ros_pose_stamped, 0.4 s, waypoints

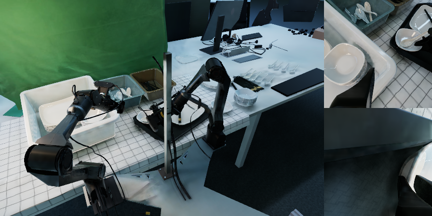R 242 -79 37, 62 19 -76, 72 23 65, 21. L 210 138 227, 55 -48 -68, -66 -75 -1, 100. Camera -569 300 772, 72 -38 -59, -47 -88 0
right_pose: {position: {x: 0.2418, y: -0.0788, z: 0.0370}, orientation: {x: 0.555, y: 0.755, z: 0.278, w: 0.208}}
right_gripper: {position: 0.0214}
left_pose: {position: {x: 0.2096, y: 0.1381, z: 0.2266}, orientation: {x: 0.857, y: -0.325, z: 0.375, w: 0.136}}
left_gripper: {position: 0.0998}

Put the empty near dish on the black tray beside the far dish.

right_pose: {position: {x: 0.2230, y: -0.0921, z: 0.0832}, orientation: {x: 0.561, y: 0.752, z: 0.272, w: 0.215}}
right_gripper: {position: 0.0215}
left_pose: {position: {x: 0.2091, y: 0.1386, z: 0.2253}, orientation: {x: 0.859, y: -0.323, z: 0.373, w: 0.137}}
